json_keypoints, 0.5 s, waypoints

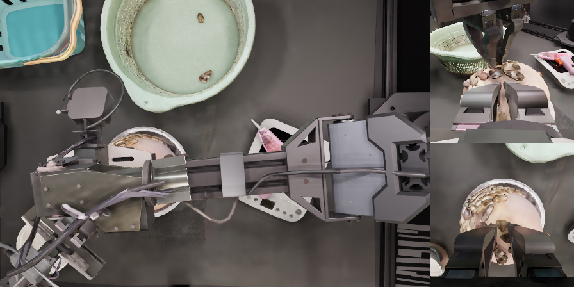R -28 61 148, 10 1 -100, 6 -100 -1, 13. L -85 95 154, 72 -63 -28, -66 -75 -1, 2. Camera 22 -132 689, -3 8 -100, 0 -100 -8
{"right": {"points": [-39.4, 59.3, 267.4, -28.8, 77.1, 148.1, -26.7, 44.4, 147.9]}, "left": {"points": [-171.5, 171.3, 186.9, -92.1, 87.1, 153.6, -77.6, 103.5, 153.8]}}

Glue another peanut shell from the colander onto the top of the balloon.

{"right": {"points": [-40.1, 59.1, 267.3, -29.8, 83.7, 147.9, -26.8, 36.0, 147.9]}, "left": {"points": [-171.7, 171.4, 186.2, -92.4, 86.7, 153.7, -77.3, 103.9, 153.7]}}
